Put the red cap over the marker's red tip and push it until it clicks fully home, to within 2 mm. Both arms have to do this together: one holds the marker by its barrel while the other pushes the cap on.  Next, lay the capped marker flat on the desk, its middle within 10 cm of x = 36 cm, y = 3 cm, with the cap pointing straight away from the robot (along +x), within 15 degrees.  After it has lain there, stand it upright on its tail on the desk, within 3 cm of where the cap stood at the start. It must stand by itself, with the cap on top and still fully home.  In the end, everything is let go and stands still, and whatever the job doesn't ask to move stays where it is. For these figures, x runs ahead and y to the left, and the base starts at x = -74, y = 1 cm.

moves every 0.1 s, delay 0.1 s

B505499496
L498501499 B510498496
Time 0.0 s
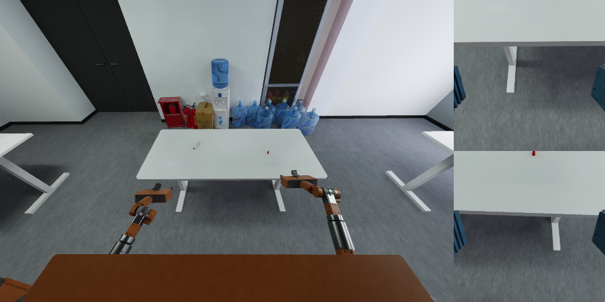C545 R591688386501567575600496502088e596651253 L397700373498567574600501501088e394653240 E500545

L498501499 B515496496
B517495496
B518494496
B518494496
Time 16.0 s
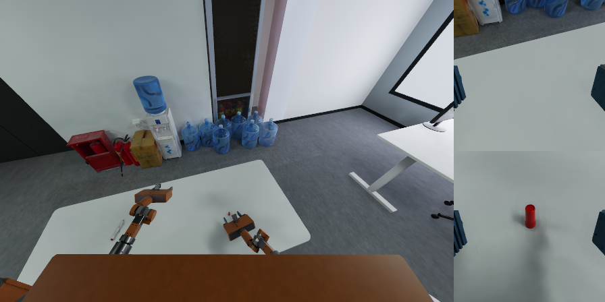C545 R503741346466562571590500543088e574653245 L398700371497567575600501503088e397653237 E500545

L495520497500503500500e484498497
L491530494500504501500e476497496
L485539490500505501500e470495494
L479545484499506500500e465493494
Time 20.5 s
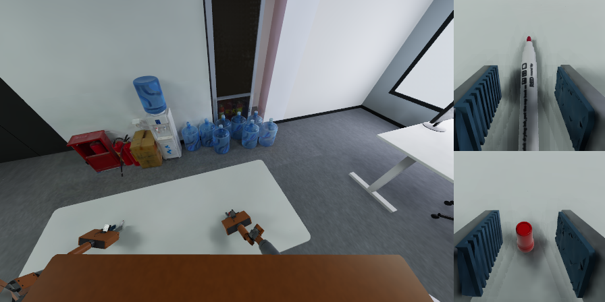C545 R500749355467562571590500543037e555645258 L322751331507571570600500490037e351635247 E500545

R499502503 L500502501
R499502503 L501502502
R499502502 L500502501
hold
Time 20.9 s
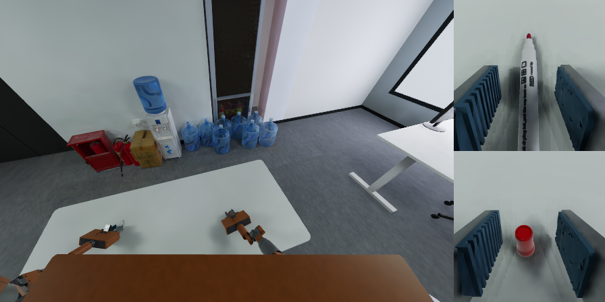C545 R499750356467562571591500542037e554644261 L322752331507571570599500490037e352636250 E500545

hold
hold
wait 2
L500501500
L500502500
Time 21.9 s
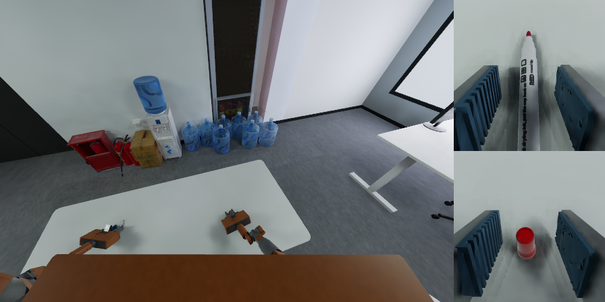C545 R499750356467562571591500542037e554644262 L322753331507571570599500490037e354636253 E500545

L499500498
hold
R500499500500500500463 L500500499500500500464
R500500500500500500463 L500500500500500500464
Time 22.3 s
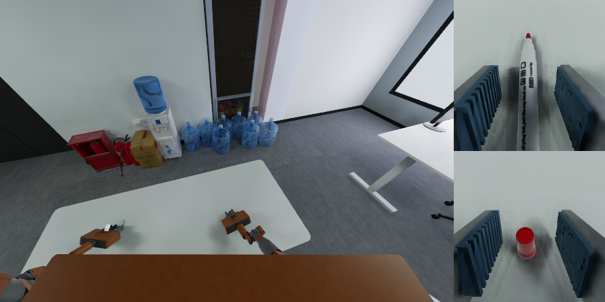C545 R500750357467562571591500542027e554644262 L322753332507571570599500490027e354636253 E500545

R500500500500500500473 L500500500500500500474
R500500500500500500485 L500500500500500500486
R500500500500500500487 L500500499500500500490
R501500500500500500487 L500500500500500500490
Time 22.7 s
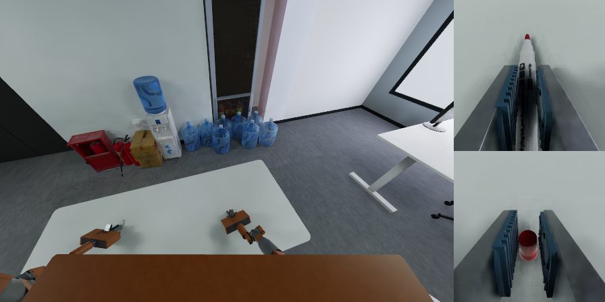C545 R499750357467562571591500542014e554644262 L322753332507571571599500490011e354636252 E500545

R500500500500500500487 L500500500500500500490
R500493500 L500493500
R500487500 L500487500
R496478508502500501490 L511479498501504500490
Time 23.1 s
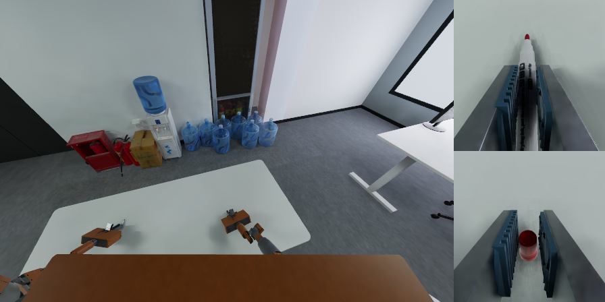C545 R499747357467562571591500542014e557646260 L324750333508570571599500489011e351635247 E500545

R491486497498499504490 L512486498501504500490
R483482493495498506490e546512510 L517484497501505499490
R477476493492499508490 L531475500502508498490
R472469497492500511490 L541469500503511497490
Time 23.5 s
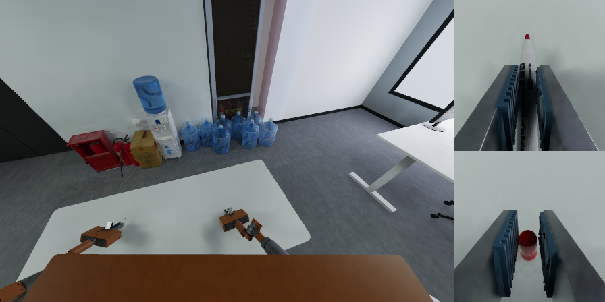C545 R493739355462565566591513539014e569650260 L333741333515568572598499480011e344630236 E500545

R470468500492501512490 L542471498503511498490
R470471499491502512490 L542473499504512498490
R471471499491502513490 L543473500504512498490
R471471498491502513490 L542473500503511498490
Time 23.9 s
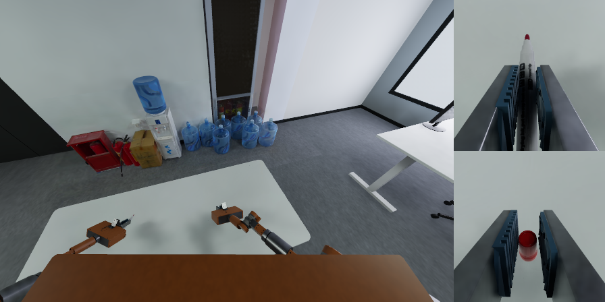C545 R479726354451565558587536533014e574649266 L351729334529564572593497464011e338624228 E500545

R471472498490502512490 L543473500503511497490
R470471499490502512490 L542473500503512498490
R470470499491502513490 L543473501503512498490
R470470498491502513490 L543473501504511498490
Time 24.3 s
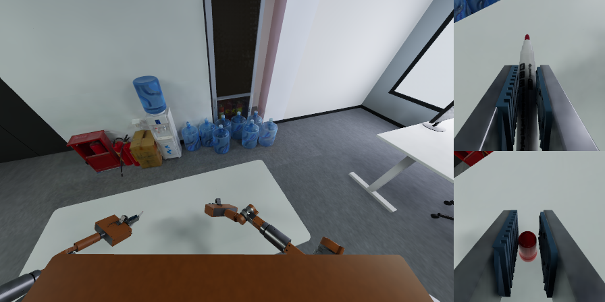C545 R468714353441563550580556523014e573648271 L369717334543559568586497448011e333619227 E500545

R470472498491502512490 L543472501504511498490
R470471499491502512490 L543472500503512497490
R470471498490502513490 L543472501503512497490
R470471498490502513490 L543472502504511498490
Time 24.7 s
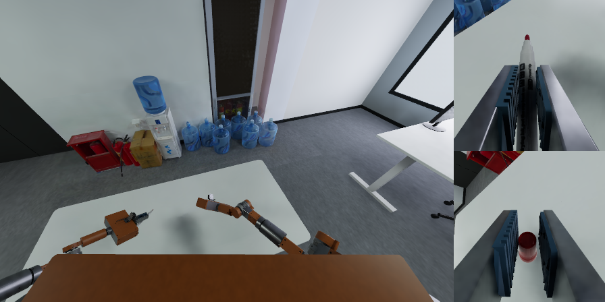C545 R453700352430557542566574510014e568645275 L390705334558553561574497433011e329614231 E500545

R470471498490502512490 L543472502504511498490
R469471497490502512490 L543472501503512498490
R470471498491503513490 L542472502503512498490
R470471498491503513490 L542471503504511498490
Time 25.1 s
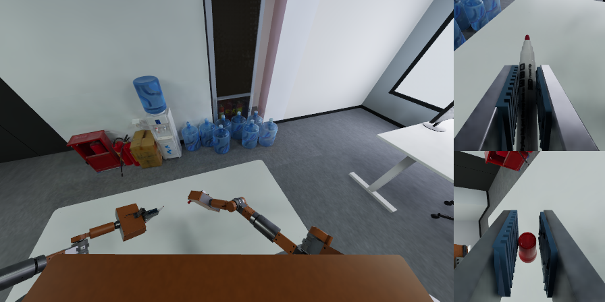C545 R442690351422551538553584496014e563643277 L406695334568549554563498422011e327612237 E500545

R475477497492502510490 L535476503504509498490
R480481498493501508490 L528481502503508498490
R489490499496500504490 L515490502501504499490
R497497500 L504497502
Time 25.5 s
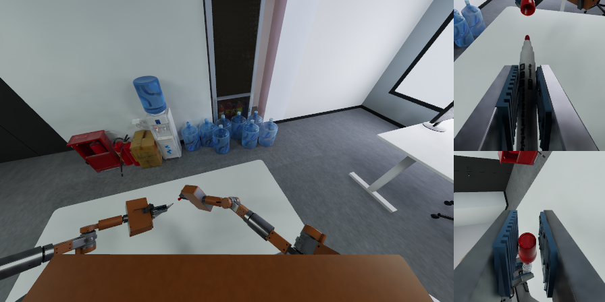C545 R434682350417545535543589487014e559641278 L418687335575545548554500416011e326610243 E500545

L500499500
hold
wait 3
R496501496e500500501
R490502490e500497506
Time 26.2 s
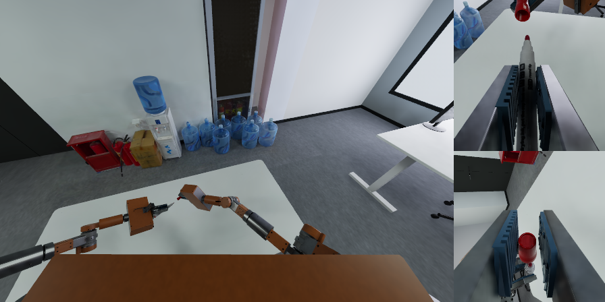C545 R434682350418545535543589487014e558640279 L418687335575545548554500416011e326610244 E500545

R489503489e501497507
R494501495e500498504
hold
hold
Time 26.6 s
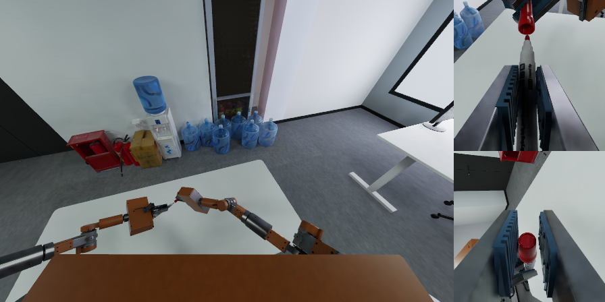C545 R431682347418545534544589488014e558640280 L418687335575545548554500416011e326610244 E500545

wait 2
R499500499
R498501498
R497501497
R497501498
R497501498e494501493
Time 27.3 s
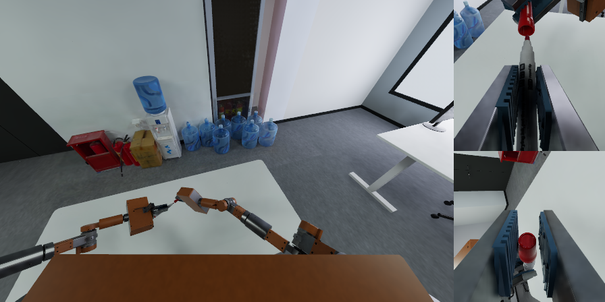C545 R430683347418545535544589487014e557640280 L418687335575546548554500416011e326610244 E500545

R497501498e493501492
R496500497
R496501497
R496501498
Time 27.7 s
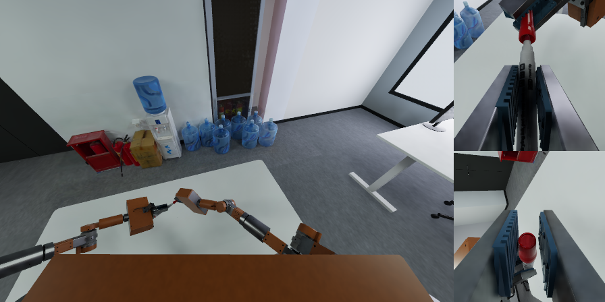C545 R429683346418545535543589487014e555640278 L418686335575545548554500416011e326610244 E500545

R496501498
R496500498
R497501497
R497501497
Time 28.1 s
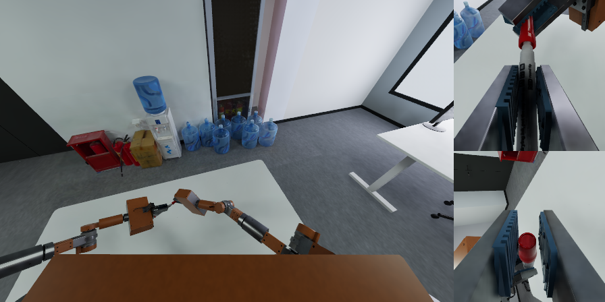C545 R427684345418545535543589487014e554639278 L418686335575545548554500416011e326610244 E500545

R496501498
R496501498
R497501498
R497501498
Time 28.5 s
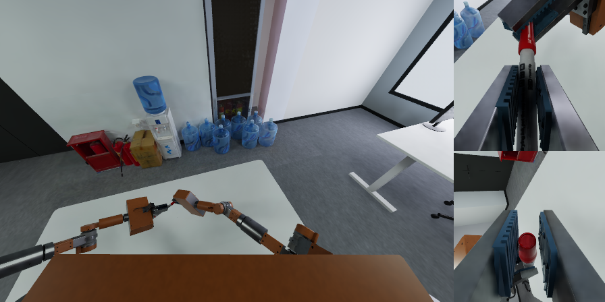C545 R426684344418545535543589486014e553639277 L418686335575545548554499416011e326610244 E500545

R497501497
R497501497
R496501498
R496501498e494500494
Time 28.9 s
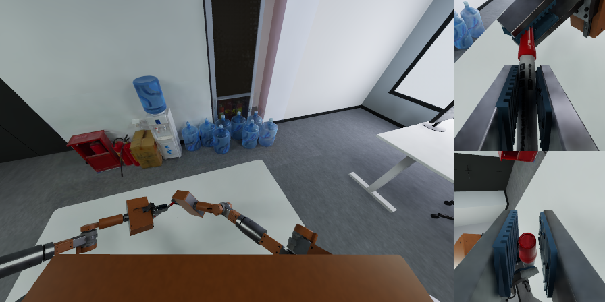C545 R425685344418545535543589486014e552639277 L418686335575545548554500416011e326610244 E500545

R496500498e494500494
R496501497
R496501497
R497501497
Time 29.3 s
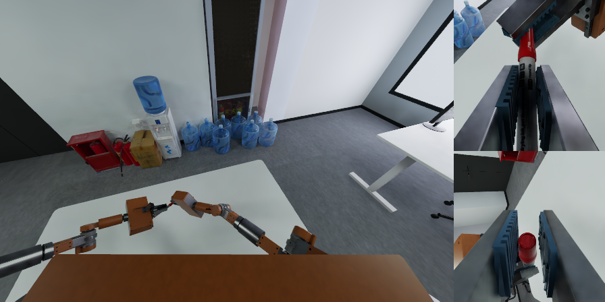C545 R424685343418545535543589486014e550639275 L417687335575546548554500416011e326609244 E500545

R497501497
R496501497
R496501497
R496501497
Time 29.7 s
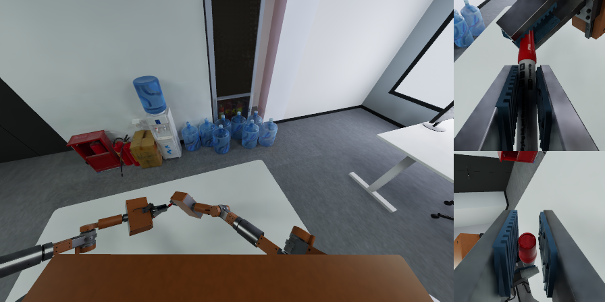C545 R423686343418545536543589486014e549638275 L417688335574547548554501416011e326609244 E500545

R500500500
R500500500
hold
hold
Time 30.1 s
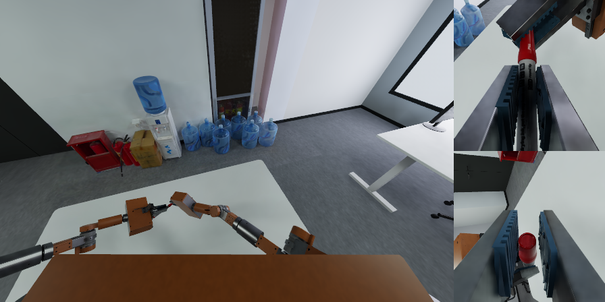C545 R423686343418545535543589486014e549638275 L416688335574547548555500416011e326609244 E500545

hold
R500499500
R502499500
R501499500500500500527
R500500500500500500527
R499500499500500500521
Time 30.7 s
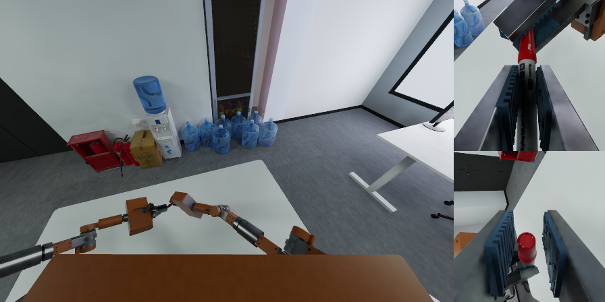C545 R423686343418545535543589487031e549638275 L417687335574546548554500416011e326609244 E500545

R500500499500500500508
hold
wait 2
R511493501
R521485502
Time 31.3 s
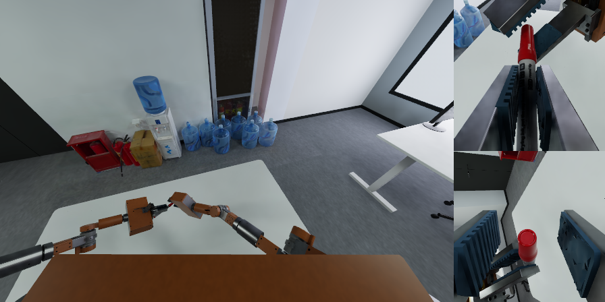C545 R423684341417545534543589488040e552640274 L417687335574546548554500416011e326609244 E500545

R535478505
R543472505
R549471507505501494500
R549471506510500487500
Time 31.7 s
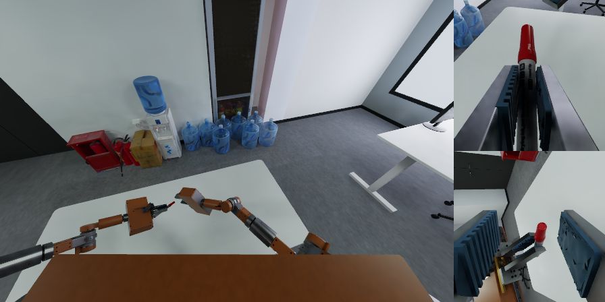C545 R440674343419548535547588490040e563645273 L417687335574546548554500416011e326609244 E500545

R548468506512499486500
R548468506512499486500
R548469506512499485500
R548467506513499486500
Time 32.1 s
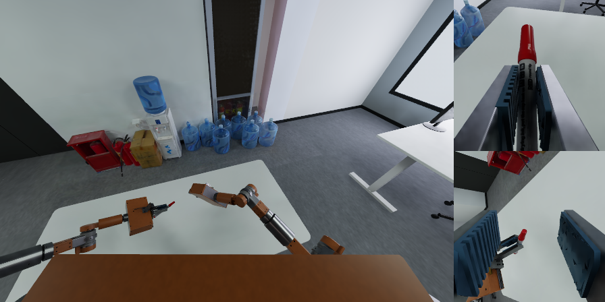C545 R463659345432558544568573508040e574646274 L417687335574546548554500416011e326609244 E500545

R528480505508500492500
R507495503
hold
hold
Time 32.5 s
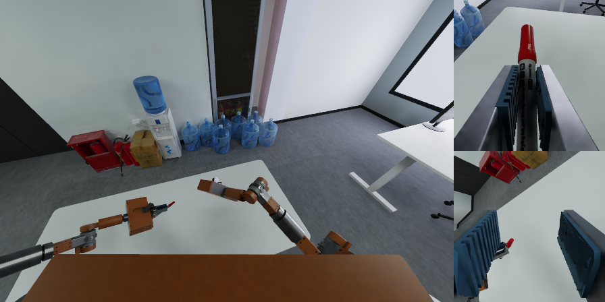C545 R468656347435559547571570511040e578646276 L417687335575546548554500416011e327611243 E500545

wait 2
L500504501500499500490e502503499
L499515504498495501490e508512495
L498528508496490503490e516524489
L497540511494486504490e525534484
L494549512492481504490e533540480
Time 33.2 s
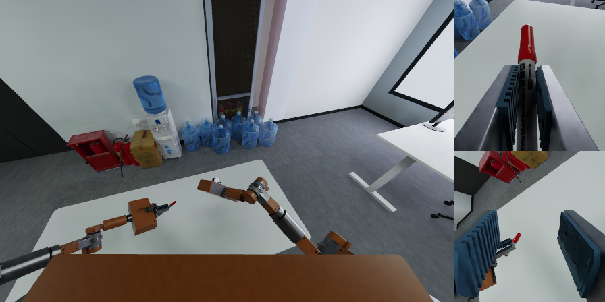C545 R468656347435559547571570511040e578646276 L417697339566551555565499424011e334619240 E500545

L490554512492476504490e541544476
L486557508492471503490e549544472
L482558501492468503490e556542469
L481556492492467502490e560537469
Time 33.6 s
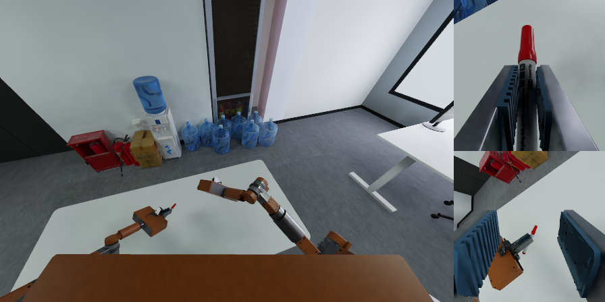C545 R468656347435559547571570511040e578646276 L408724343531563571593496463011e356638228 E500545

L481551483493466502490e562532469
L482545474494467502490e563525470
L487538468496469501490e561519472
L490530465497472501490e555513476
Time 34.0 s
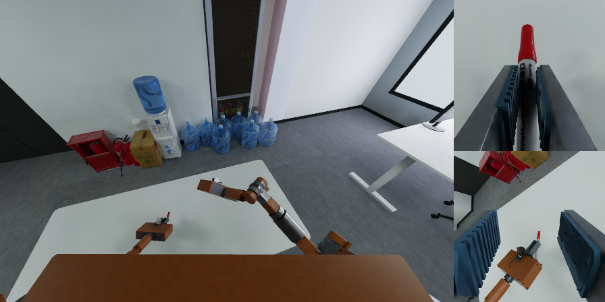C545 R468656347435559547571570511040e578646276 L400740334498568573600498505011e377647218 E500545

L495522467497478501490e546508481
L497515473498484501490e535504487
L499508484499491500490e521502492
L501504493500497500490e508500497
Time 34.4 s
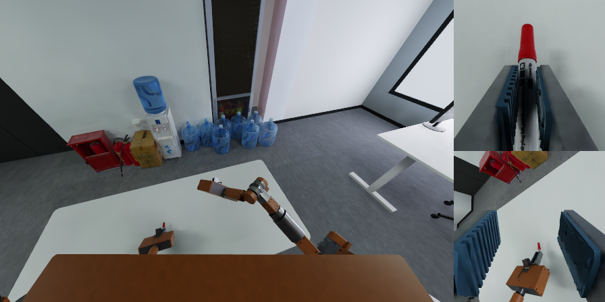C545 R468656347435559547571570511040e578646276 L398747324479570568595499530011e392650212 E500545

hold
hold
hold
hold
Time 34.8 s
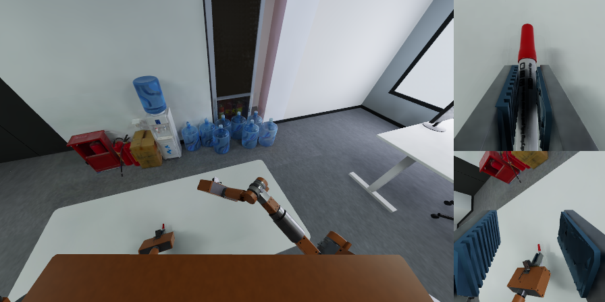C545 R468656347435559547571570511040e578646276 L398747323479570568595500530011e393650212 E500545

L500501500
L500503500
L500504501
L500504501
L500504500
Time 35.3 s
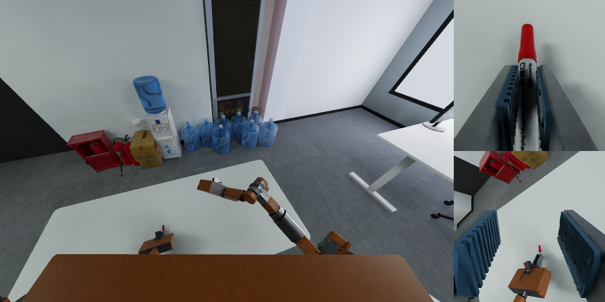C545 R468656347435559547571570511040e578646276 L398749322478570568595500530011e394650212 E500545

L500504500
L500504500
L500503500
L500503500
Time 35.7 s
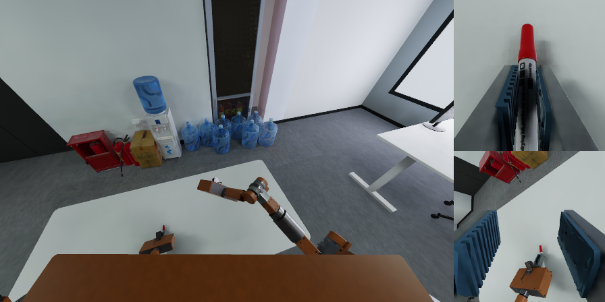C545 R468656347435559547571570511040e578646276 L398751322478570568595500530011e394651213 E500545

L501503500
L500502500
L500502500
L500502500
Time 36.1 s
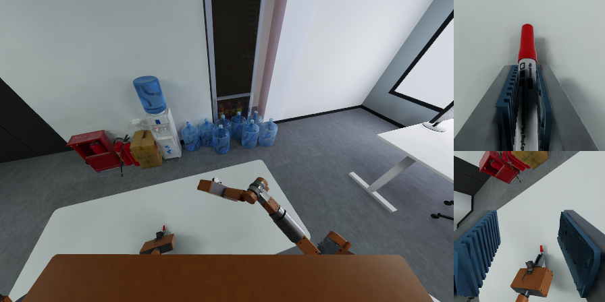C545 R468656347435559547571570511040e578646276 L398752322478570568595500530011e394651214 E500545

L500502500
L500503501
L500503500
L500502500
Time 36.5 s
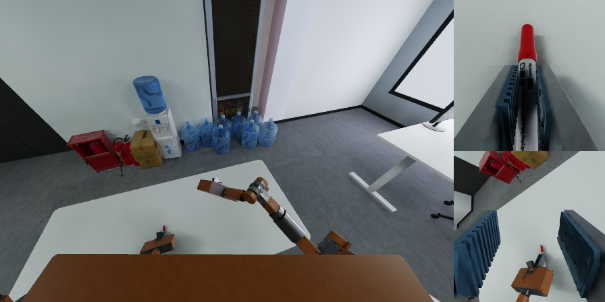C545 R468656347435559547571570511040e578646276 L398753322478570568595500530011e394651214 E500545

L500500500
L500500500
hold
hold
